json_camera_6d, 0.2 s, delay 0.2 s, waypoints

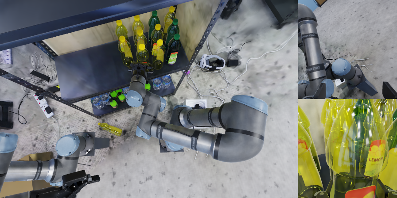R -36 -223 914, 10 -74 66, 99 11 -3, 65. L -164 284 482, 77 10 63, -29 93 22, 87. Camera 1677, 0 -26 -97
{"right": {"position": [-0.036, -0.223, 0.914], "rotation": [0.050, -0.661, -0.748, 0.993, 0.111, -0.031], "gripper": 0.065}, "left": {"position": [-0.164, 0.284, 0.482], "rotation": [0.569, 0.353, -0.743, -0.295, 0.931, 0.216], "gripper": 0.087}}

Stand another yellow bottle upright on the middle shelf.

{"right": {"position": [-0.035, -0.235, 0.930], "rotation": [0.052, -0.662, -0.748, 0.993, 0.111, -0.029], "gripper": 0.026}, "left": {"position": [-0.165, 0.285, 0.481], "rotation": [0.570, 0.351, -0.743, -0.287, 0.932, 0.221], "gripper": 0.087}}
